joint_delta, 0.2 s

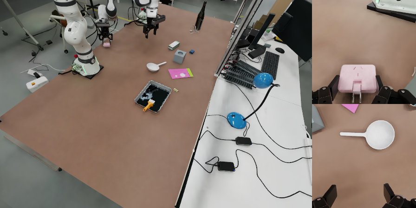R joints 32 -1 16 -126 -1 125 68, 355 -135 237, 0 -1 -100, -33 -94 1, 87. L joints 20 -66 -126 -113 7 176 -87, -123 -164 22, 45 -61 -65, -81 -59 -1, 65. Camera 853 -1153 867, -20 54 -82, 90 44 7

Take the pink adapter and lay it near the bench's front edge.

R500499500499500500500501 L504484498509494509493461
